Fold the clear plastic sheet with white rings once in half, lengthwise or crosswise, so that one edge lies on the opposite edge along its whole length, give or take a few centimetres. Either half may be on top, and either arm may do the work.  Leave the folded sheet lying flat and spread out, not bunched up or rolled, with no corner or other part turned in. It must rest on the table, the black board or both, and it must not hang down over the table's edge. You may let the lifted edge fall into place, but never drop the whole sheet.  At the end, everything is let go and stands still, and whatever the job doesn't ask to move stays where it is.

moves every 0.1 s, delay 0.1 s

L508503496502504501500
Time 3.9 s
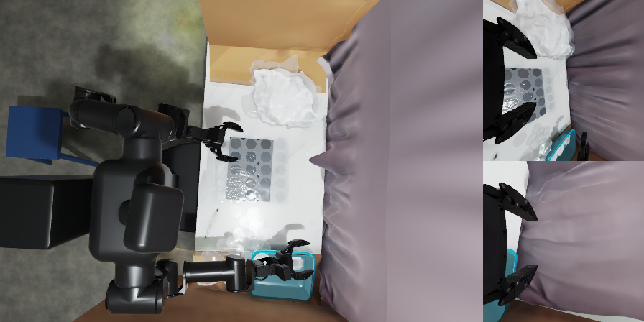C588 R581818162595529510511501401106e436777156 L506815276580558484481499402105e379746299

L516507492504508503500
L527508488506512503491e538528535
L532509486507514504491e549531538
L523505491505510502492
L523506489505510502490
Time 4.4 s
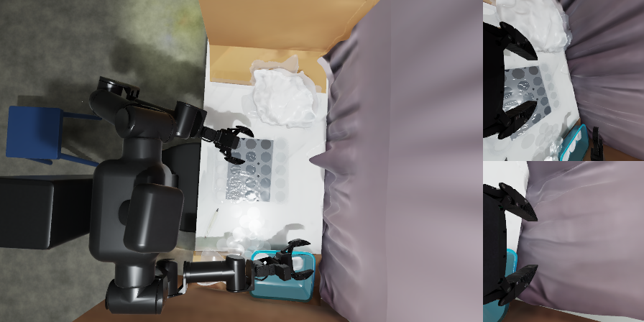C588 R581818162595529510511501401106e436777156 L516820272573564477465506407099e393756310

L524514486507513505493
L532512486508515504490
L532512486508516504492
L531514488508516504489
L530515488508516504492
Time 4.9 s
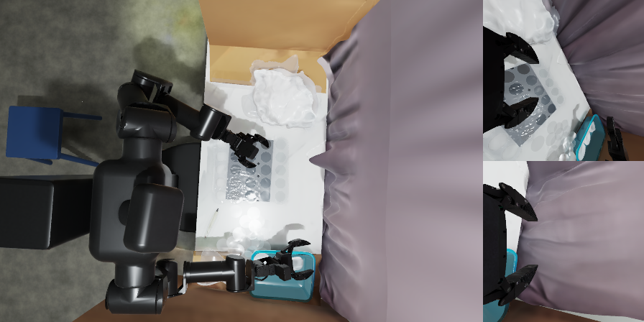C588 R581818162595529510511501401106e436777156 L528826265560574468442512419086e417764318

L528516489509516505489
L527516489509515505492
L526516490508515505489
L525518490508516505492
L525518492509516504489
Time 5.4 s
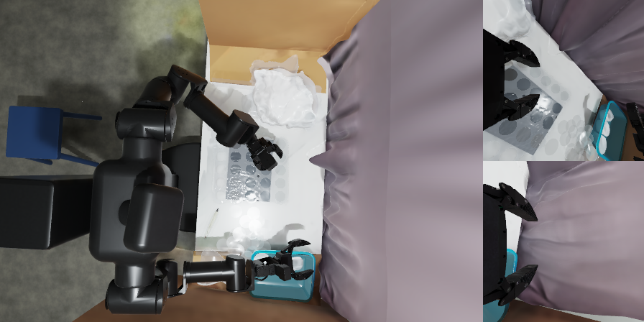C588 R581818162595529510511501401106e436777156 L540835259543583465421515440071e446765322

L523518492509516504493
L521519493509515505489
L521520493509515505492
L519520492509516505489
L518520494509515505492
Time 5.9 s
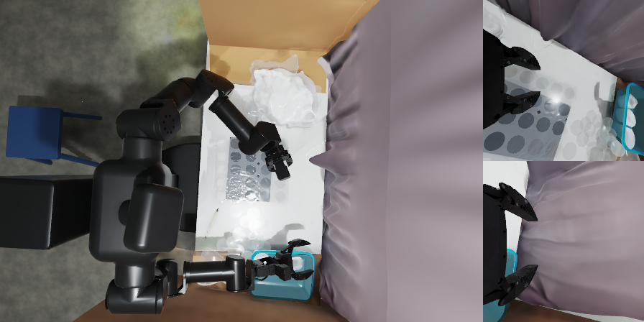C588 R581818162595529510511501401106e436777156 L550845254525591468407514467057e469761318

L512512497505509503495
L510511498504508502492
L508514499505509503494
L509514496506509503495
L506508499504505502500
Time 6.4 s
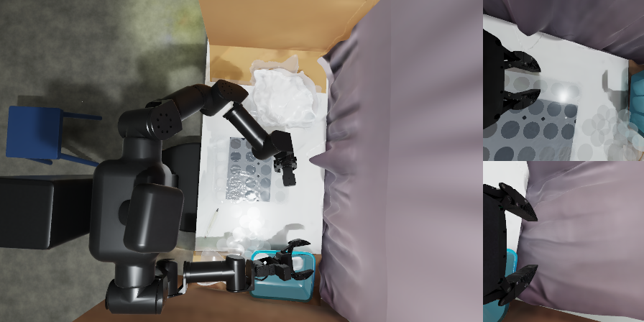C588 R581818162595529510511501401106e436777156 L555853252514595474401510487046e481758309

L505506499503504502493
L504507500503505502494
L504507498502505501500
L504507500502504501500
L503507500503504502500
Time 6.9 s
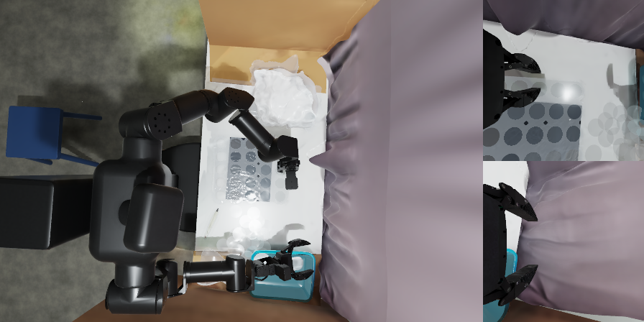C588 R581818162595529510511501401106e436777156 L558856251509597477400508496039e486757303

L503506498503504502500
L503505498502504501500
L502503500
L501502501
hold
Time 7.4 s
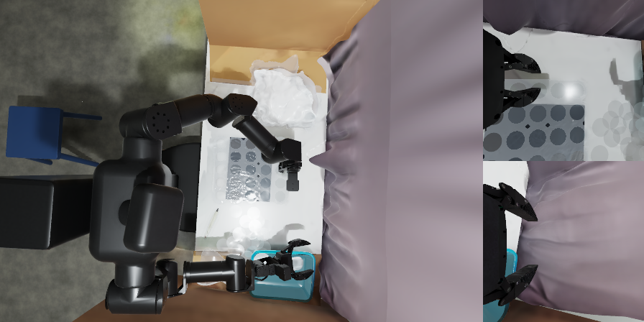C588 R581818162595529510511501401106e436777156 L559858251506598480400506501039e489756299

hold
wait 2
L500506501
L500510501
L500511502
L499510501
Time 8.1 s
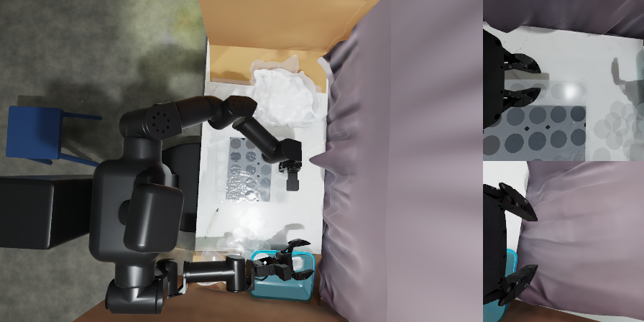C588 R581818162595529510511501401106e436777156 L559861251506598480400506502039e489756297

L499508501
L499507500
L499507500
L499508500
L499506501500500500480
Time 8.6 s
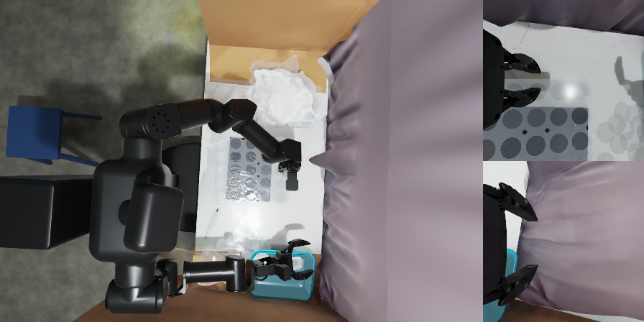C588 R581818162595529510511501401106e436777156 L559864251506598480400506502039e489757294

L499504501500500500480
L499502501500500500466
L499502501500499500476
L498502502501499501486
L499501501500500501493
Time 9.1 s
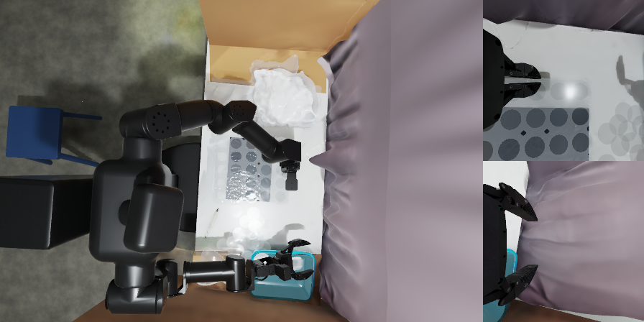C588 R581818162595529510511501401106e436777156 L559865251506598480400506502009e489757293

L499501501500500500493
L499501501500500500493
hold
hold
hold
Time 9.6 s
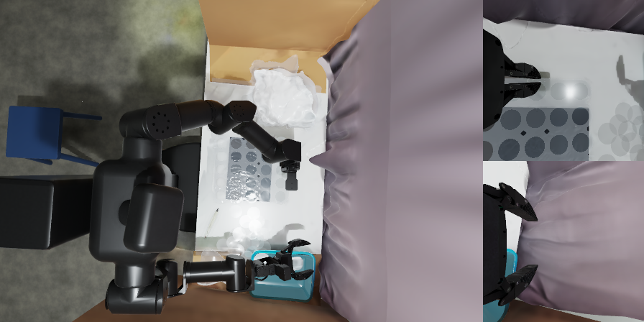C588 R581818162595529510511501401106e436777156 L559865251506598480400506502009e489757294

hold
L497492501500500498493
L494483501500500496493
L490470498500500491493
L486460494499501488493
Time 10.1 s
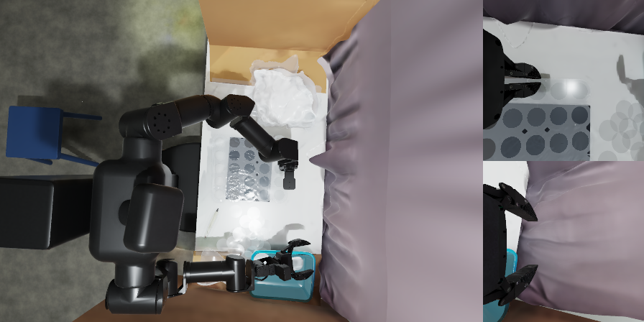C588 R581818162595529510511501401106e436777156 L557862253510598481401510501009e486758301

L477458493498502485493
L473458494498501482493
L466462494498501481493
L464465494498501481493
L461471495499501482493
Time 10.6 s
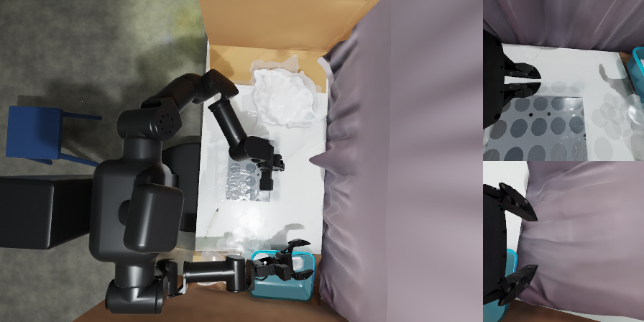C588 R581818162595529510511501401106e436777156 L546842253539590481408540501009e469758321

L461475495499501482493
L459482495498502485493
L459486496499501487493
L467490498499500489493
L465494496499501490493
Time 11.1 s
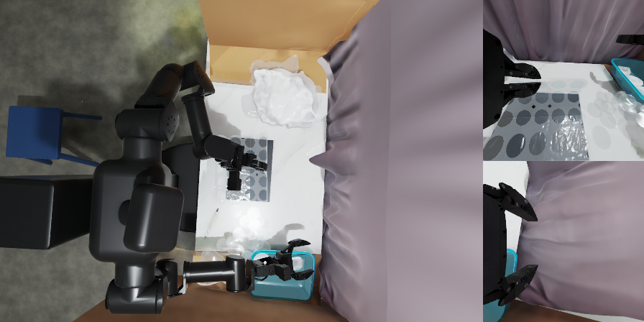C588 R581818162595529510511501401106e436777156 L529832252564574480424565501009e451759330

L465495499500501488493
L461498497499501490493
L461504498499500492493
L463507499500500493493
L461510499500500494493
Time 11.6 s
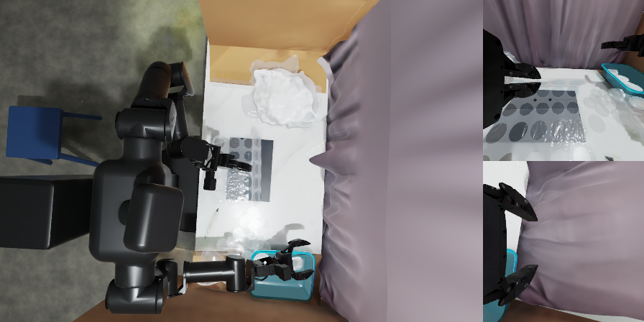C588 R581818162595529510511501401106e436777156 L512830252577560479439579501009e437759331

L476506499499500497493
L477510499499501498493
L476512500500500496493
L467520500500500497493
L479512498
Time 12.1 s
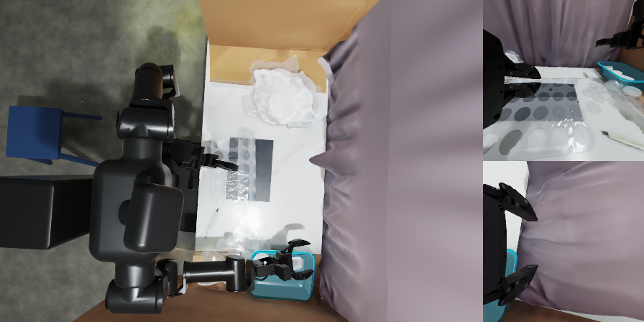C588 R581818162595529510511501401106e436777156 L497836252581554479445584501009e427759330

L482515501
L481517500
L473524500
L483514500
L484515500
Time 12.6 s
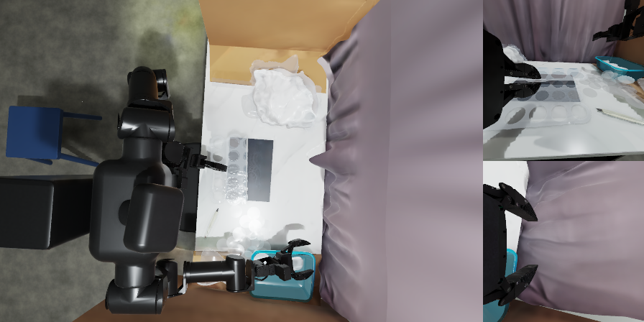C588 R581818162595529510511501401106e436777156 L485845252582554478445584501009e420760326

L481519499500499501493
L475523500
L485514500
L489513500500500502493
L492512500
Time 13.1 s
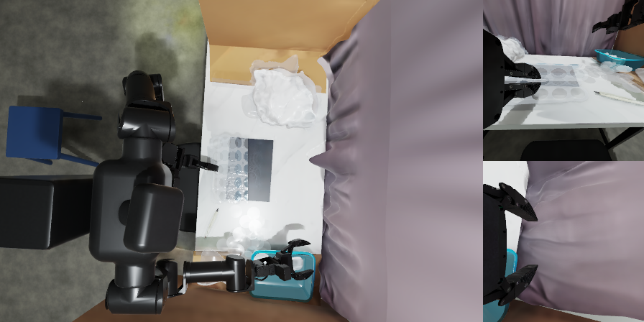C588 R581818162595529510511501401106e436777156 L476854253580556479443582501009e416762323

L492511499500500502493
L494509499
L495507499499500501493
L496506499
L498505500500499501493
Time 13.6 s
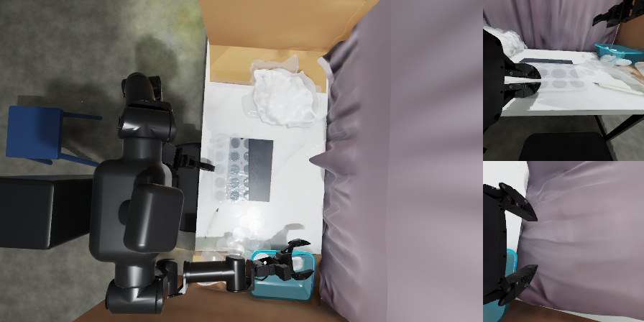C588 R581818162595529510511501401106e436777156 L471859253578558478441580502009e415762321

L499504499
L498504499
L498504499
L500503499
L502500499
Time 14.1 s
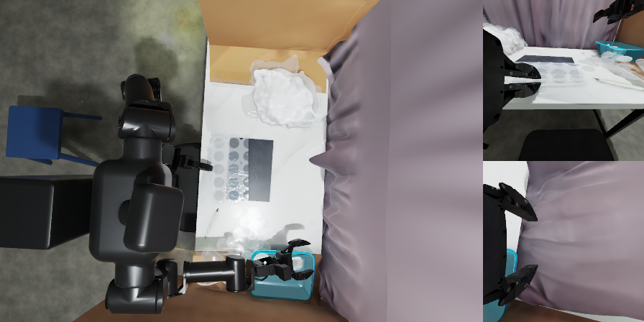C588 R581818162595529510511501401106e436777156 L469862253578559479440580502009e414763320

L503499499
L503498499
L503498499
L503498499
L503498499
L502499499
hold
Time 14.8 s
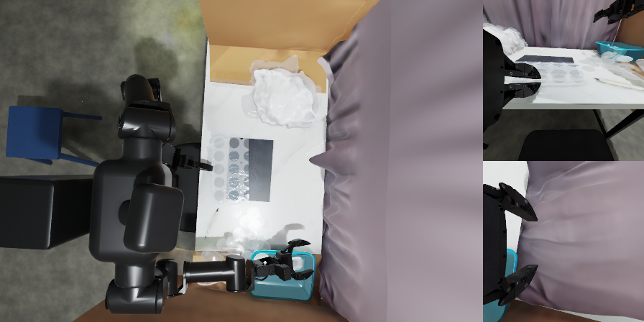C588 R581818162595529510511501401106e436777156 L469862253578559479440580501009e414763320

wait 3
L500499500500500501514
L500497500500500501513
L497490500500500502526
L492485500500501504520
L489475501499501504533
L490468503500500504525
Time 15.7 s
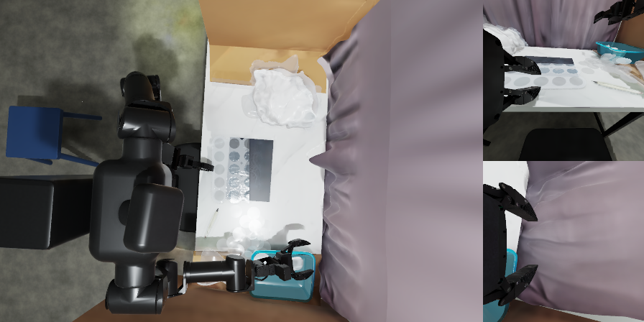C588 R581818162595529510511501401106e436777156 L468857253576562479437578501035e414761323

L491464505500500504537
L492463505499500504526
L494479504499500503517
L497493500499500501506
L498500500
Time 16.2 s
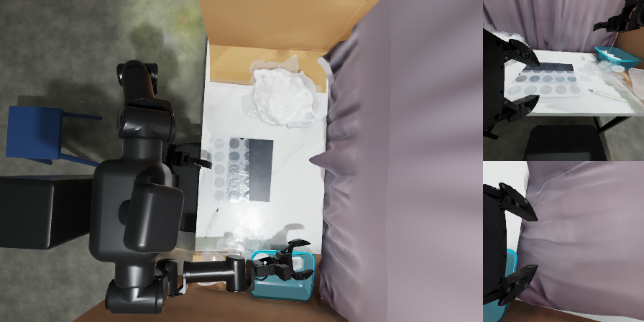C588 R581818162595529510511501401106e436777156 L466843255573565479434575500076e414754331

L498500501
L498500501
L498500501
hold
hold
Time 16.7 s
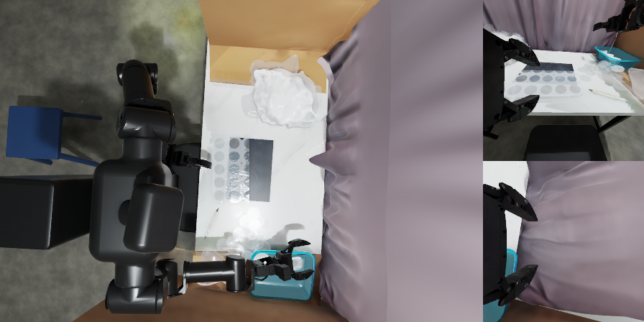C588 R581818162595529510511501401106e436777156 L465843255573565479434575501076e414754331

hold
hold
hold
hold
hold
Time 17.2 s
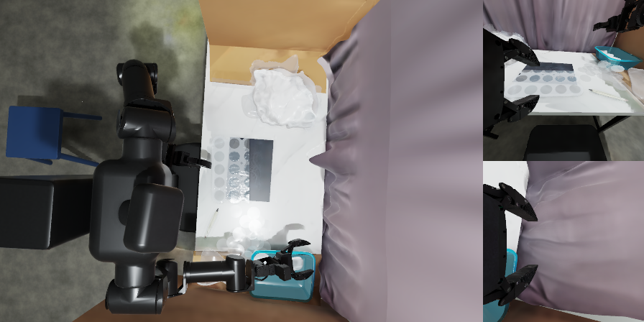C588 R581818162595529510511501401106e436777156 L465843255573565479433575501076e414754331

hold
hold
hold
hold
hold
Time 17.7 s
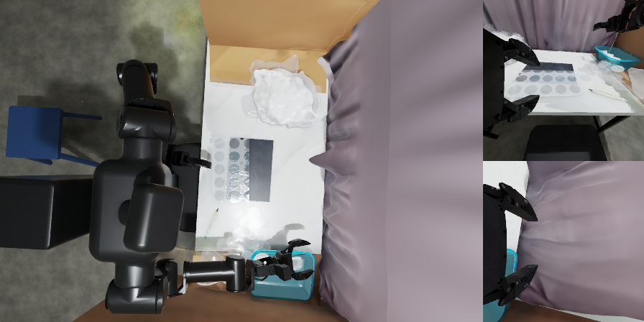C588 R581818162595529510511501401106e436777156 L465843255573565479433575501076e414754331

done
